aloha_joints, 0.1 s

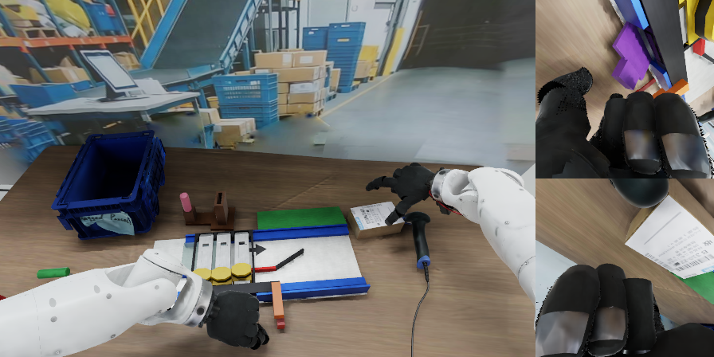R joints -50 -54 61 -43 -75 -42 -3, 572 -350 77, -9 32 -94, -98 -18 4, 91, tips -62 -87 189, -54 -207 189, -19 -128 102, 4 -122 105, 16 -120 95. L joints 52 -44 -10 -98 98 -36 15, 294 34 28, 4 0 -100, 6 -100 0, 36, tips -23 110 195, -23 162 198, -21 118 118, -1 113 120, 10 115 110. Camera 85 -14 684, 70 -1 -71, -2 -100 -1
[0.907, -0.765, -0.182, -1.708, 1.707, -0.621, 0.260, 0.39, -0.023, 0.110, 0.195, -0.023, 0.162, 0.198, -0.021, 0.118, 0.118, -0.001, 0.113, 0.120, 0.010, 0.115, 0.110, -0.868, -0.944, 1.069, -0.758, -1.316, -0.727, -0.046, 0.98, -0.062, -0.087, 0.189, -0.054, -0.207, 0.189, -0.019, -0.128, 0.102, 0.004, -0.122, 0.105, 0.016, -0.120, 0.095]

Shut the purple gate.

[0.926, -0.762, -0.178, -1.725, 1.716, -0.600, 0.246, 0.25, -0.017, 0.116, 0.193, -0.019, 0.157, 0.196, -0.021, 0.118, 0.118, -0.001, 0.113, 0.120, 0.010, 0.115, 0.110, -0.868, -0.944, 1.069, -0.758, -1.316, -0.727, -0.046, 0.99, -0.061, -0.087, 0.190, -0.053, -0.207, 0.190, -0.019, -0.128, 0.102, 0.004, -0.122, 0.105, 0.016, -0.120, 0.095]
